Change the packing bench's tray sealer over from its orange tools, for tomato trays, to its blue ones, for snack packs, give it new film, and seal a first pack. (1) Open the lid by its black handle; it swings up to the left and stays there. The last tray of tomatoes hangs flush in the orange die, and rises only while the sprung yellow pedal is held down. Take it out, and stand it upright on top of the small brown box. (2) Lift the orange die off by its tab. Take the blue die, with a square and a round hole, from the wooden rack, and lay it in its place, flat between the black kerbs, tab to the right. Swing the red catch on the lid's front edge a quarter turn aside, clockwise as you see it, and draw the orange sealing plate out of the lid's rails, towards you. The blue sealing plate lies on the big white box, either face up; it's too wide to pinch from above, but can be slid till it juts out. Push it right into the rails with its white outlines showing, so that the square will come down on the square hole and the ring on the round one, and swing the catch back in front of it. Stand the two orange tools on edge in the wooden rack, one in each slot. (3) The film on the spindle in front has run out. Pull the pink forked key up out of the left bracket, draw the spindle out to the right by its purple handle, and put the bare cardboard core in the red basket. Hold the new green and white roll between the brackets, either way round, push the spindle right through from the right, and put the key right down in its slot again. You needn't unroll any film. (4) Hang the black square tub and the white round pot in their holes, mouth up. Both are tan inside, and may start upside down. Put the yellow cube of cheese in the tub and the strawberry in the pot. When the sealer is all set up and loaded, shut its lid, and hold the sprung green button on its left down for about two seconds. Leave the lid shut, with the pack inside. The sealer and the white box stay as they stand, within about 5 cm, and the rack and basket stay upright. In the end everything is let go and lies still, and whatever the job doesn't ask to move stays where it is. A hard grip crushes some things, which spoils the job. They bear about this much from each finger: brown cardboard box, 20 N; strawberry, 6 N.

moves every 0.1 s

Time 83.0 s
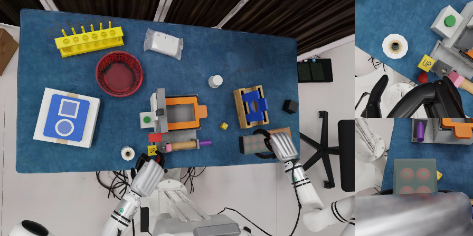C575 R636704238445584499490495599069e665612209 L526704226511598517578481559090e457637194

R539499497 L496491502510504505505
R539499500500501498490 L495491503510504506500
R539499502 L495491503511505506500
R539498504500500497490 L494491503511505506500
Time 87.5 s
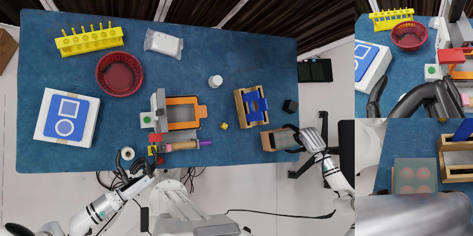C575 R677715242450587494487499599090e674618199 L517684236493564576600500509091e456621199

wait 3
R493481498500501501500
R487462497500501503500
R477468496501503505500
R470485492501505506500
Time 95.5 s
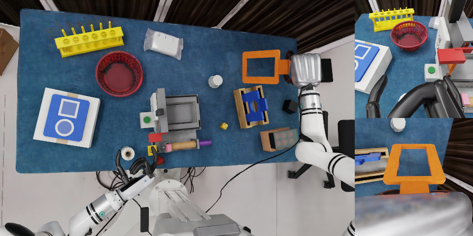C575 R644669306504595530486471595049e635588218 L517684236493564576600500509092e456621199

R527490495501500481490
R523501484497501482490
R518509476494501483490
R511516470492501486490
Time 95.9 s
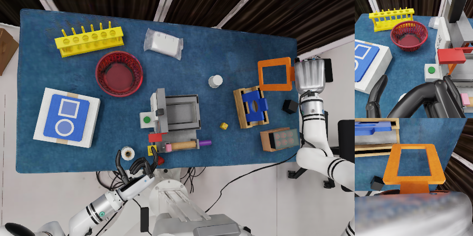C575 R653669300526593527481478596049e632587218 L517684236493564576600500509092e456621199

R507517470493501488490
R505517472493501490490
R502511483495501495490
R502508487496501496490
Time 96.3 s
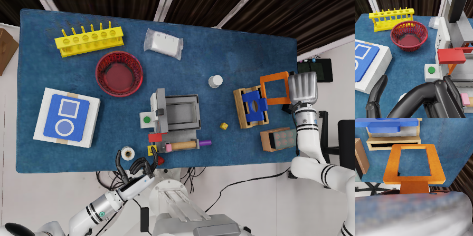C575 R656675290539590517480490597049e628588219 L517684236493564576600500509092e456621199

R502508486497501495490
R502510485496500495490
R501508488497500496490
R501506490497500497490
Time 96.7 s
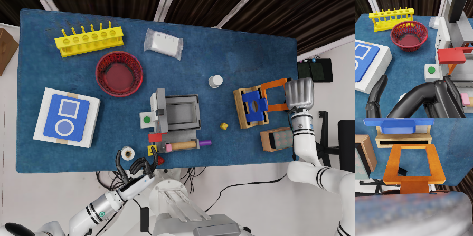C575 R656678285545588513480495598049e626589220 L517684236493564576600500509092e456621199

R501505492498500498490
R501504493498500498490
R501505493498501497490
R501505493498501497490
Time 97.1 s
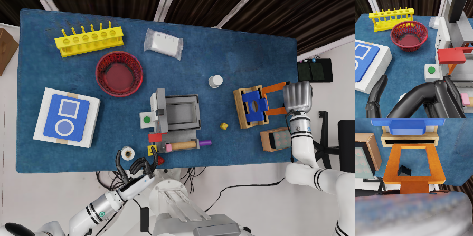C575 R657680282548587511481499598049e625590221 L517684236493564576600500509092e456621199

R500504494
R500502496
R500501498
hold
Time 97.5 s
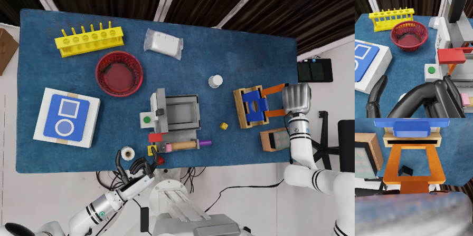C575 R657680281548587510481499598049e624591221 L517684236493564576600500509092e456621199

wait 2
R501506499499500499490
R501510499499501499490
R500512499
R499512500
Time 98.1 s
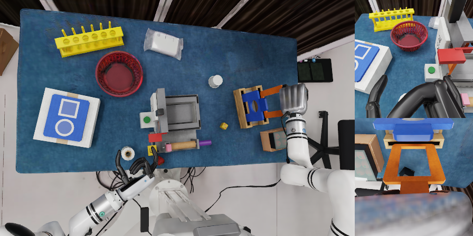C575 R657684280549587509482500598049e623594222 L517684236493564576600500509092e456621199

R500513500
R501514500
R500511500
R500509500
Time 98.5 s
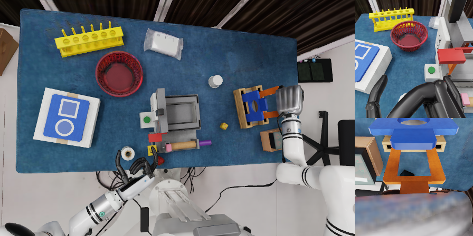C575 R657689280549586509482500598049e623599224 L517684236493564576600500509092e456621199

R500508500
R500508500
R500508501
R500508501
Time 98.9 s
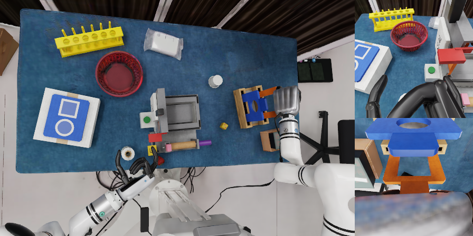C575 R657692280549586509482500598049e623602225 L517684236493564576600500509092e456621199

R500506500
R500503500
hold
hold
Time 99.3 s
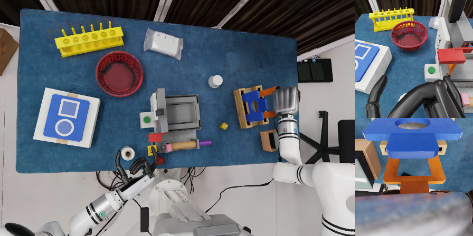C575 R657692280550586509482500598049e623603225 L517684236493564576600500509092e456621199

hold
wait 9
R499501499499500500524
R499501499499500500524
R499501499499500500516
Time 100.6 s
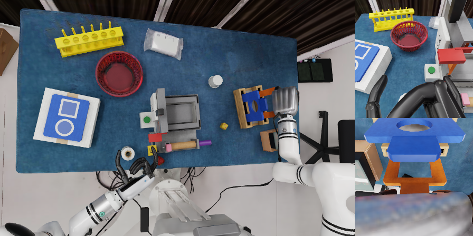C575 R657694280549587508482501598061e623603225 L517684236493564576600500509092e456621199

R500497501501500499506
R500498501
hold
hold
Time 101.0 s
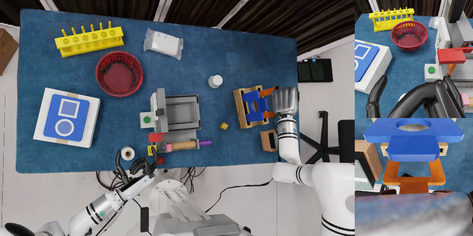C575 R657693280550586508482501598062e623603225 L517684236493564576600500509092e456621199

R493481499
R486464498
R474471498
R467490495
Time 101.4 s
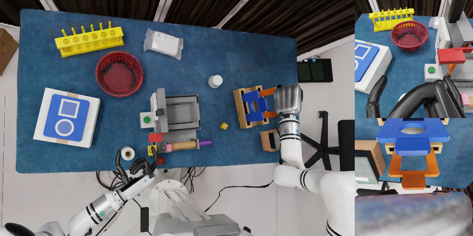C575 R652684279550586509483500598062e619594222 L517684236493564576600500509092e456621199

R470500494
R473504495500498501500
R475506495
R481506496
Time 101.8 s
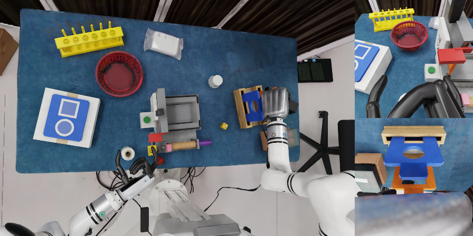C575 R640685277549587509481500598062e611595221 L517684236493564576600500509093e456621199

R487508498500500500506
R490510499500500499506
R489511499500499500505
R493508499
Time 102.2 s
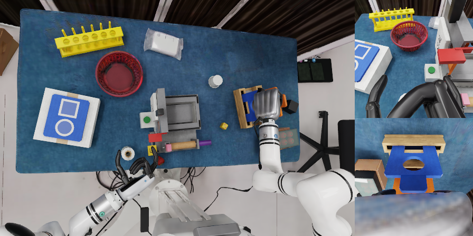C575 R636688276550586509480501598064e607598222 L517684236493564576600500509093e456621199

R498507500
R501508500
R502508500
R503508500
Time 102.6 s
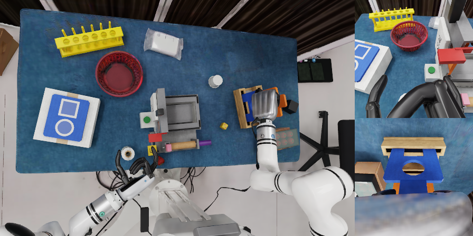C575 R635692276549587509480500598064e607601223 L517684236493564576600500509093e456621199

R503508500
R502505500
R501502501500500499460
R501501501500500500460
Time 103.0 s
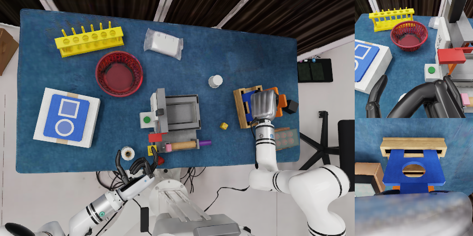C575 R636693276549586509480501598049e607603223 L517684236493564576600500509093e456621199

R501501500500501500479
R501501500500501500480
R501501500500500500480
R500500500500500500480
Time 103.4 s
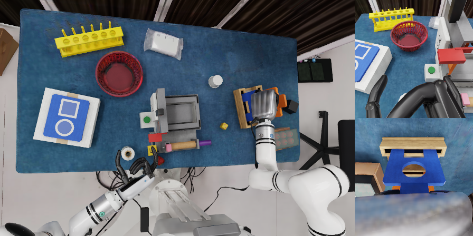C575 R636693277550586509481500598049e607603223 L517684236493564576600500509093e456621199

hold
hold
hold
hold
R500485500
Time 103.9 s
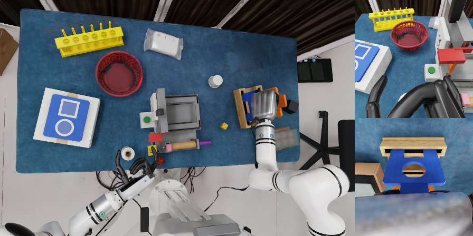C575 R636693276550586509481501598049e607601222 L517684236493564576600500509093e456621199

R500470500
R498459502500500503490
R497458502500500506490
R493475503499500512490
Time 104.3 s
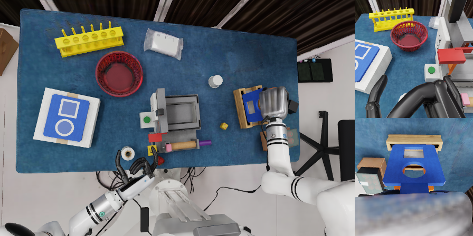C575 R635681276546588508481501598049e610588218 L517684236493564576600500509093e456621199

R491493503498500517490
R491505501496501519490
R491506501497501518490
R488505501498501518490
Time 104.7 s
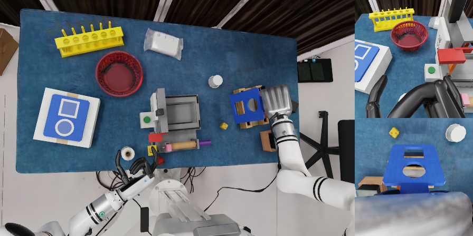C575 R629681276519598503481501598049e623580215 L517684236493564576600500509093e456621199

R487505501497501519490
R485503501497501519490
R485501501498502519490
R483500501498502519490
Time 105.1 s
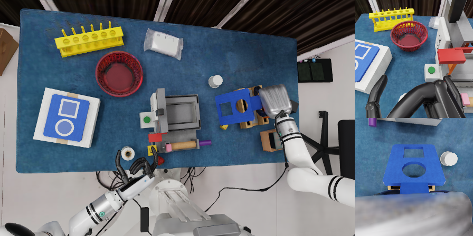C575 R622683276491600498482500598049e633579214 L517684236493564576600500509093e456621199

R483499500498502518490
R482499500498502518490
R481501500498502519490
R481504499498503519490
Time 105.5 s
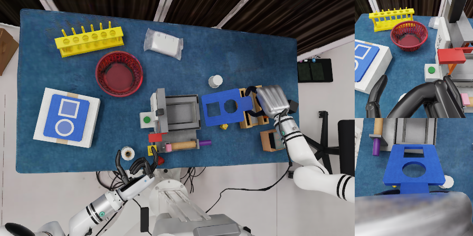C575 R613684275464593495485499599049e642582213 L517684236493564576600500509093e456621199

R481506499498503518490
R478512498498502518490
R477517498498501518490
R477523496498501518490
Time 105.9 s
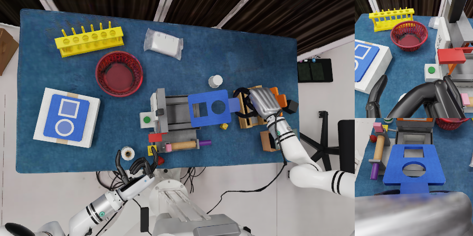C575 R605688274443582493488499599049e648590214 L517684236493564576600500509093e456621199

R478526497498501517490
R485521497498501511490
R486523498499501510490
R482526499500501512490
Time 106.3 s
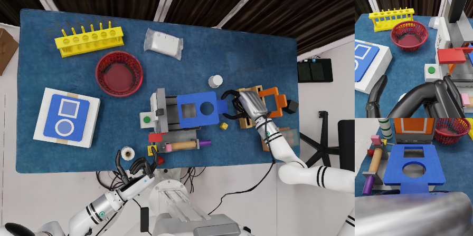C575 R598697274428569493489499599049e652604217 L517684236493564576600500509093e456621199

R482530496498501511490
R489518498499501507490
R492514499500500506490
R491513500500501506490
